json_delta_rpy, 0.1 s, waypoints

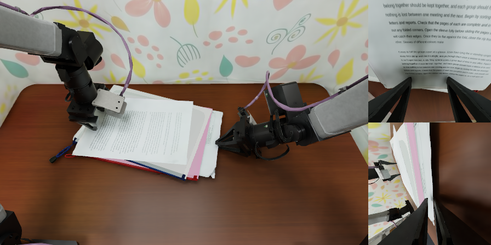R 275 -84 23, 10 79 -60, -15 -58 -80, 11. L 347 266 26, 1 2 -100, -100 6 0, 63. Camera -13 8 520, 58 2 -81, 3 -100 0

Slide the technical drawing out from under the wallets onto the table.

{"right": {"position": {"x": 8.3, "y": 8.7, "z": 3.8}, "rotation": {"roll": 0.3, "pitch": -1.6, "yaw": -0.4}, "grip": 0.15}, "left": {"position": {"x": -3.8, "y": 0.5, "z": -9.8}, "rotation": {"roll": -0.4, "pitch": 0.9, "yaw": -0.3}, "grip": 0.70}}
